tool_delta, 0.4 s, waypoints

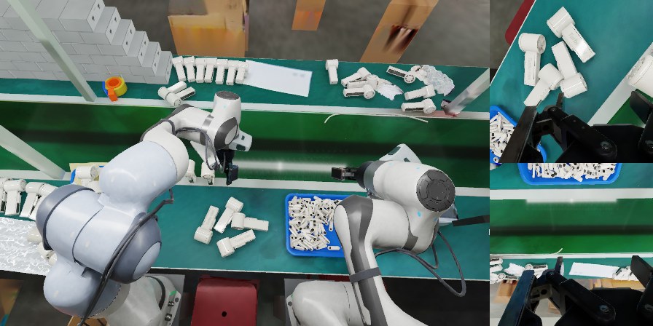R 330 708 333, 0 86 50, -100 -1 1, 88. L -67 914 403, -9 94 -34, -56 24 80, 85. Camera 1114, 2 89 45, 100 -2 0

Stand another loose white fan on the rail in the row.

L425481589503550455499
